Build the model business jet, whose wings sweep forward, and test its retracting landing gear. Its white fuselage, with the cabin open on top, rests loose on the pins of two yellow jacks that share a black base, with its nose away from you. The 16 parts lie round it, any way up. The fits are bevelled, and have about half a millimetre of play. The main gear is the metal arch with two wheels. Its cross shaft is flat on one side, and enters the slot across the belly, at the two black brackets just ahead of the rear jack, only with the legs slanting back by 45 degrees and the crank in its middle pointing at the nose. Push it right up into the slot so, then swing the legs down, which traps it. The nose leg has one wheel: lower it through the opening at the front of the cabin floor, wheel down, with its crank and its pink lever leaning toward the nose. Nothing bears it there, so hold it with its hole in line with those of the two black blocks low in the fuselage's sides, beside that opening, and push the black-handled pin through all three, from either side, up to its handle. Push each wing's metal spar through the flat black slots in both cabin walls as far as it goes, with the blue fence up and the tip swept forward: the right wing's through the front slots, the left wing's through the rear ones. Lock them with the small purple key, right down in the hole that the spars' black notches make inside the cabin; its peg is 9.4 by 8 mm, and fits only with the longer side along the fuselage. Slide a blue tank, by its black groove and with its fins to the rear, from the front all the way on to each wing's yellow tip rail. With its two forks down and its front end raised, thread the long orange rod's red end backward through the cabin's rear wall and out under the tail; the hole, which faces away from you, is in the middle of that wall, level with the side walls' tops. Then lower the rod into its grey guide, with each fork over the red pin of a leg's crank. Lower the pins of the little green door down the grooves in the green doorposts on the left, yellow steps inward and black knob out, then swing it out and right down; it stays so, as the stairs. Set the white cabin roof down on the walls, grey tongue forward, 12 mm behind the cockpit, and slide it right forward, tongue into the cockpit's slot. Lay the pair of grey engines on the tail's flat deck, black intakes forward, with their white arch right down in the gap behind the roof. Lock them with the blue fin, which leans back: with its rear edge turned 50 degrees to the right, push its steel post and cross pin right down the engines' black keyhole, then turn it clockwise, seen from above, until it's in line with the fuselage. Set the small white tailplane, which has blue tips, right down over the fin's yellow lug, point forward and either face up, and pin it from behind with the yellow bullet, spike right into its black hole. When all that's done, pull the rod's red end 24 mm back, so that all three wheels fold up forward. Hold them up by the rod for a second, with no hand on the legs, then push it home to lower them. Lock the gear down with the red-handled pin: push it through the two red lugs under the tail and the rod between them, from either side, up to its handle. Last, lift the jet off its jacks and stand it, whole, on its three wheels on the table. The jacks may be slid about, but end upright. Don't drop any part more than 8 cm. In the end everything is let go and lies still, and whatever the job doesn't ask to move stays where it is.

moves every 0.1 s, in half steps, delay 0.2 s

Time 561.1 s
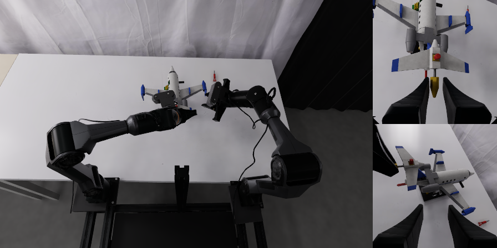C560 R523671373435563542528468591038 L494679360517583554596473511020

L497498497
L497498497
hold
hold
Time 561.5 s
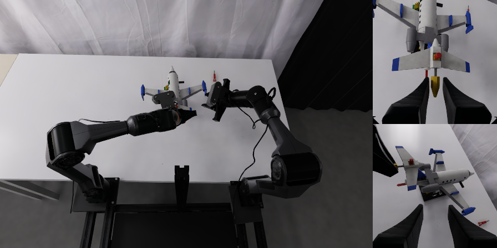C560 R523671373435563542528468591038 L494679359517582554596474511020

hold
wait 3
L500500500500498500495
L500500500500498500495
L500500500500500500491
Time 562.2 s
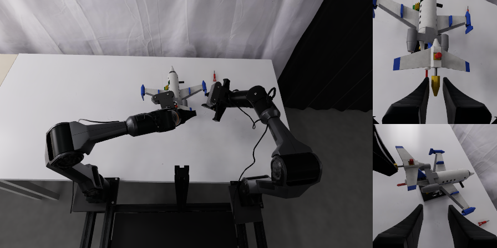C560 R523671373435563542528468591038 L494679359517582555596473511017

L500500500500500502492
L500500500500500502494
L500500500498500500494
L500500502500500500495
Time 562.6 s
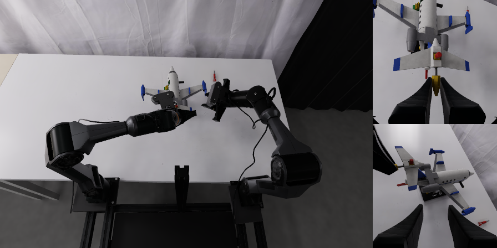C560 R523671373435563542528468591038 L494679359517582555596473511012

L500500502500500500505
hold
hold
hold
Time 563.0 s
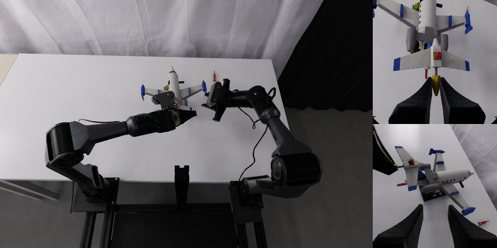C560 R523671373435563542528468591038 L494679359517582555596473511012

hold
L499498506
L500498510496500499500
L499498513
L499500515
L497502515496502501500
L496502519496502501500
